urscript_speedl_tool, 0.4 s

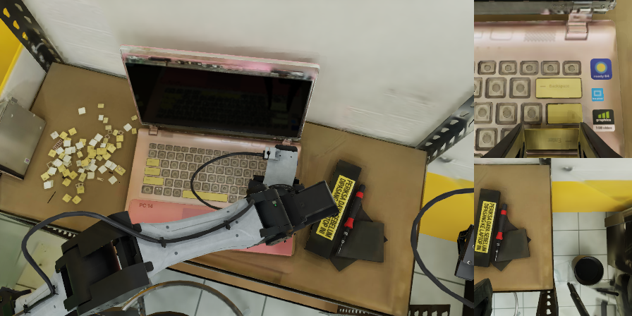R 349 584 71, 14 88 45, 97 -2 -25, 98. L 73 852 235, 4 80 60, 100 1 -9, 39. Camera 895, 0 95 32, 100 0 0

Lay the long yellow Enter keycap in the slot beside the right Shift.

speedl(in_tool([0.000, 0.000, 0.000, 0.00, 0.00, 0.00]), a=5) # right
rq_move(0) # right
speedl(in_tool([-0.002, 0.001, 0.000, 0.00, 0.00, 0.00]), a=5) # left
rq_move(166) # left
